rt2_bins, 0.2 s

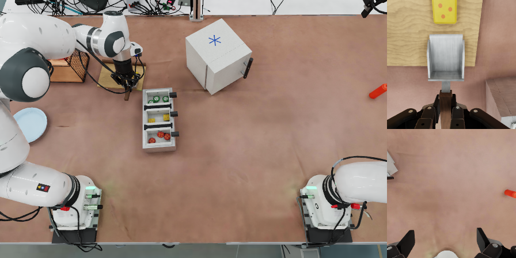R 474 -533 502, -4 0 -100, 7 -100 0, 89. L 475 340 65, -36 4 -93, -9 -100 -1, 19. Camera -90 27 1044, 34 0 -94, 0 -100 0

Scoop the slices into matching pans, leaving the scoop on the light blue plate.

0 128 128 128 128 128 128 0 128 129 124 128 136 128 255
